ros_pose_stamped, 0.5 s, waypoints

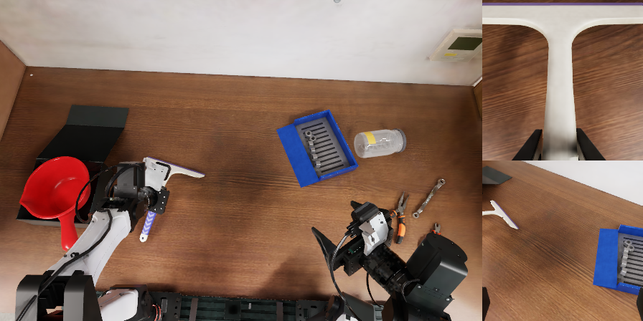R 190 -187 299, 73 50 -45, 57 -82 1, 95. L 299 242 52, 44 -9 -89, -25 -97 -2, 21. Camera 59 0 901, 38 1 -92, 5 -100 1
right_pose: {position: {x: 0.1902, y: -0.1870, z: 0.2995}, orientation: {x: -0.813, y: -0.256, z: -0.500, w: 0.153}}
right_gripper: {position: 0.0948}
left_pose: {position: {x: 0.2993, y: 0.2420, z: 0.0521}, orientation: {x: 0.965, y: -0.124, z: 0.230, w: 0.017}}
left_gripper: {position: 0.0206}

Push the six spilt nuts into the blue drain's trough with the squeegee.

left_pose: {position: {x: 0.2862, y: 0.2446, z: 0.0400}, orientation: {x: 0.970, y: -0.119, z: 0.213, w: 0.021}}
left_gripper: {position: 0.0000}
